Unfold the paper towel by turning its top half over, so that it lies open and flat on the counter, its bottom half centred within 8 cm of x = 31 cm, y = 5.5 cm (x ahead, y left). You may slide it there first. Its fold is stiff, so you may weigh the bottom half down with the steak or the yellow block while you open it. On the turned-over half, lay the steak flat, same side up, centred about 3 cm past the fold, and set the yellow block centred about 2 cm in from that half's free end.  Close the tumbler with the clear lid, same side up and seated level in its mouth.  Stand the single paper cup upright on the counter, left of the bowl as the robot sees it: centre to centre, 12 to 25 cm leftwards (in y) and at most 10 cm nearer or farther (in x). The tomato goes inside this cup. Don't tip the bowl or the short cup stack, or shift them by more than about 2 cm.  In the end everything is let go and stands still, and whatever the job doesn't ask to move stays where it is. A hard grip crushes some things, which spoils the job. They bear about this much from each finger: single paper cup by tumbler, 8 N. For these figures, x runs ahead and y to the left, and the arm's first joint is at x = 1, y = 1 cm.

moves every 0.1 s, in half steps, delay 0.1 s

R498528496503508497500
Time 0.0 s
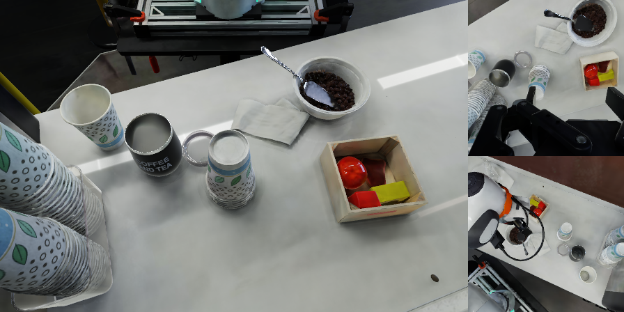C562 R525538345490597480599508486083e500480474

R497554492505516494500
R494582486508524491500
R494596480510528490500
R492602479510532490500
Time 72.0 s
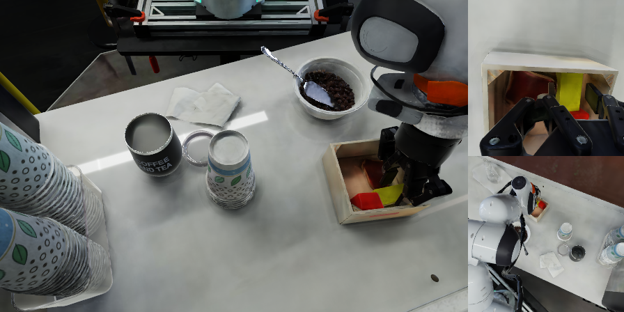C562 R570626292505597476522476405040e521490382

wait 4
R500500497
R501500496
R501500493
R503500491
R503500491
R503500491
R503500491
R503500491
R503500491
R503500491
R501500493
R500502494
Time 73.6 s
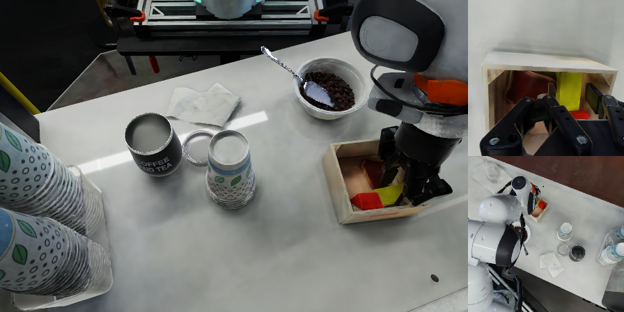C562 R570626292505597476522475406040e521490383

R500504497
R500504497
R500504497
R500504497
R500504497
R501504499
R500504500
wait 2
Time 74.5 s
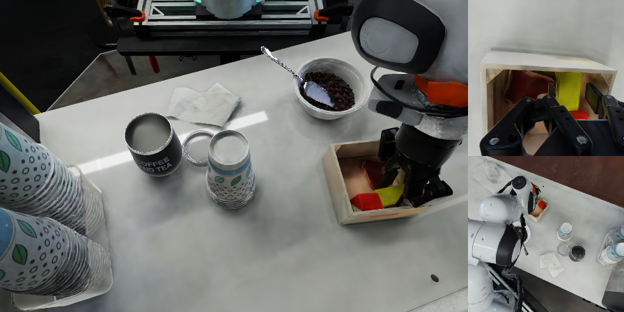C562 R570626291505597476522475406040e521490382

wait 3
R500504500
R501506499
R501510499
R501512499
R501510499
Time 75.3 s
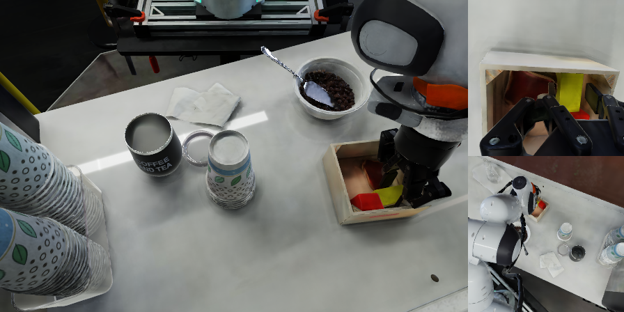C562 R570627291505597476522476405040e522491382

R501506499
R503504497
hold
hold
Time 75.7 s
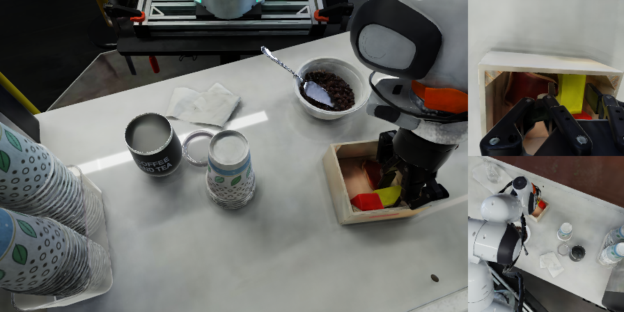C562 R570628291505597477522476405040e522491381

hold
R501500499497500500473
R501500499497500500473
R501500501499500499476
R500500503500502500480
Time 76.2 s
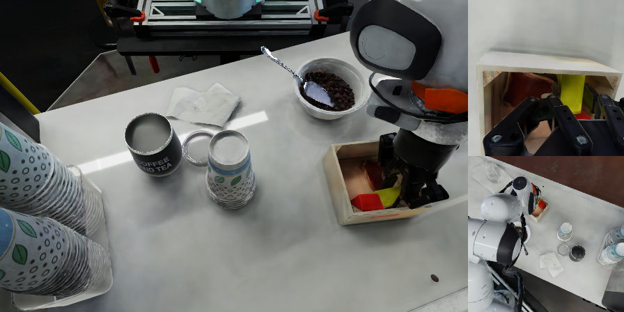C562 R570628291505597476522475406032e522491381

R500500503500502500480
R499500504500502500480
hold
hold
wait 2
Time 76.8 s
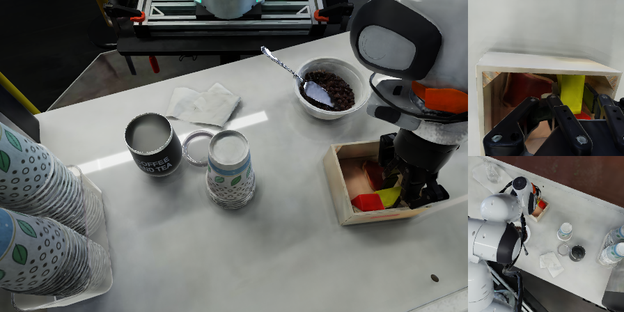C562 R570628291505597476521475406032e522491381

R494482503
R489462503
R486434503
R480408503
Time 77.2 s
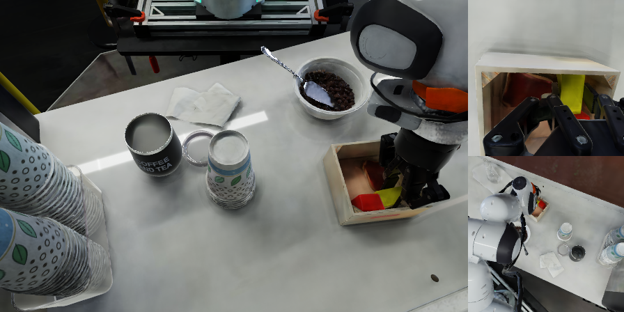C562 R571626290506597475521474406032e522490383

R476390508
R474382514
R464378529507500501490
R456380541510502501490
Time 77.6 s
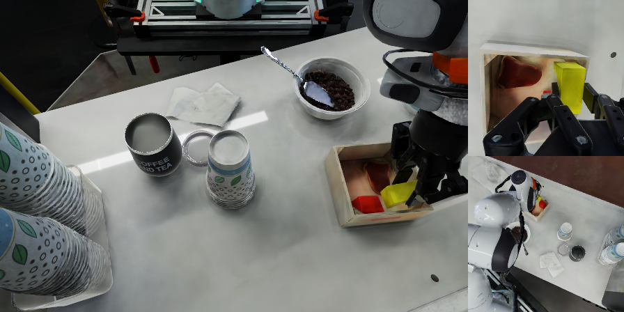C562 R569611288505596473519473406032e518484389

R438410560513506501490
R426438576514508500490
R416464586514508500490
R434480573511504500490
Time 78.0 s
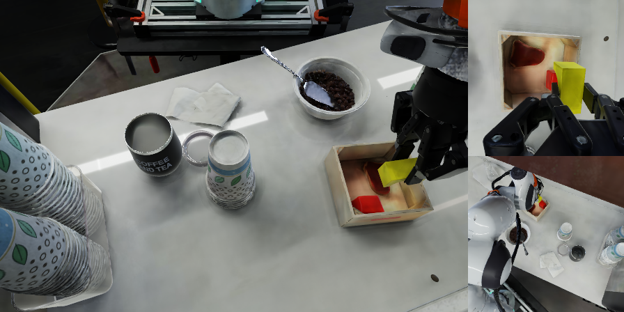C562 R561601294504597477514477404032e513478397

R436486574511506500490
R433488577511506500490
R425490583511508500490
R437486567511506500490
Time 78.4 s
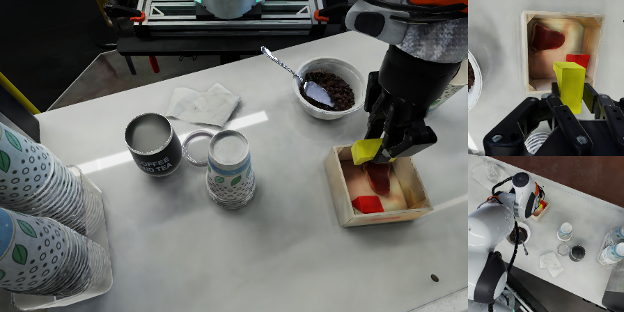C562 R553602301503598480509480402032e509475403

R433484568510506498490
R430484571510506498490
R422486577511508500490
R435486566508506500490
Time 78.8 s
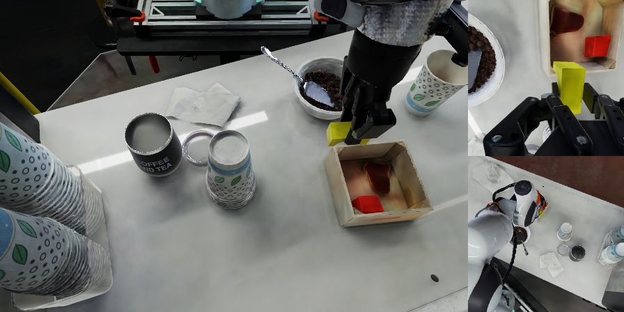C562 R543602311502599485503485401032e505472410

R434486567508506500490
R433488571510506498490
R424490577511508500490
R438488563510504498490
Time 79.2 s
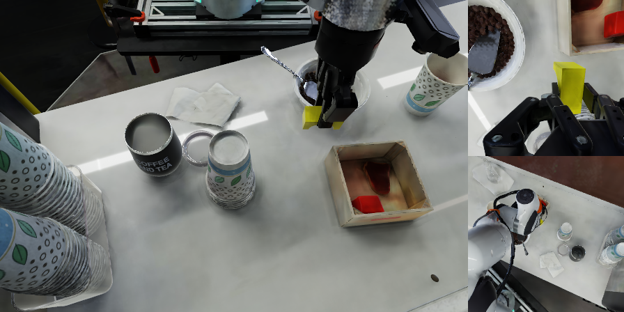C562 R534603319501599488497488401032e502470416

R437488564510506498490
R434490570510506498490
R426492576510508498490
R440490561507506498490
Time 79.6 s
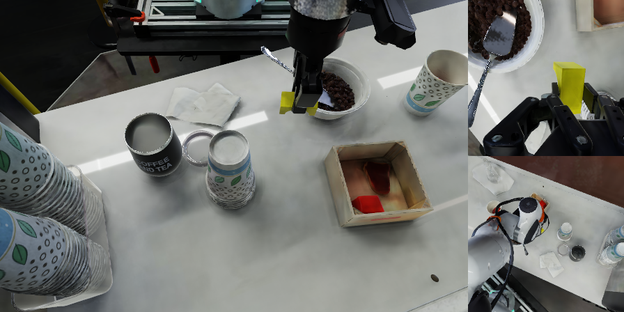C562 R525604327500600492492492401032e499469422

R438492563508506497490
R437494567508506497490
R427498574508508497490
R442494561508506497490
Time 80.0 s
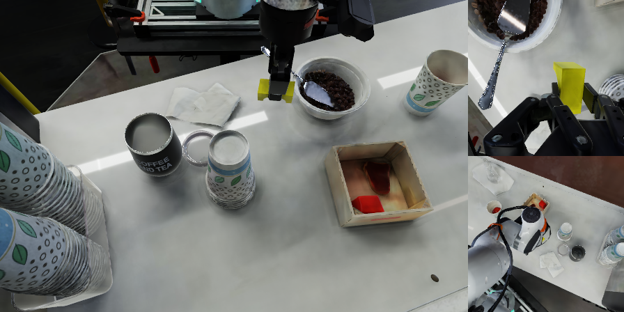C562 R518605333500600495487495401031e497468427

R441496563508506497490
R438496565508506497490
R429500570508508497490
R442498558506504497490
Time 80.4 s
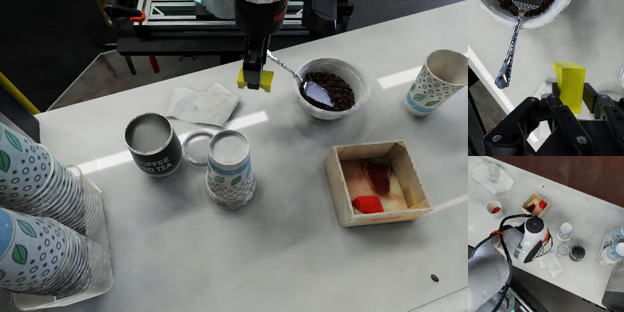C562 R508607343500600500481500402031e495468433

R444498557506504497490
R448500552507504498490
R446500551507504498490
R450500547
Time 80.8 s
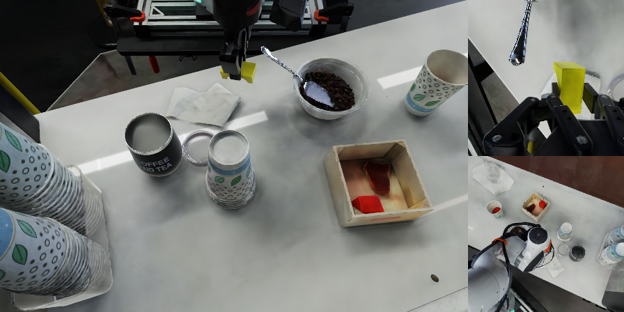C562 R502609349501600503476503403031e494468437

R459496538503500500490
R470502526
R479504519
R483508512
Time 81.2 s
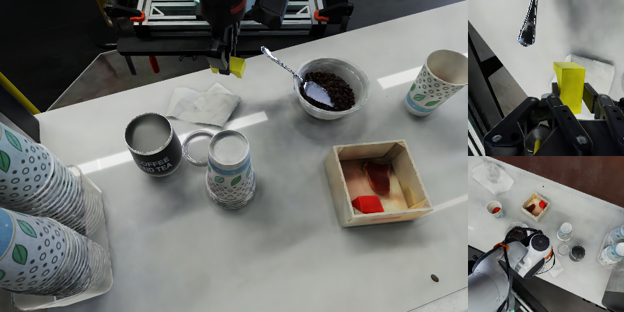C562 R497611353501600505474505404031e493468439

R483510506
R483514503
R483516501
R483518501500496500490
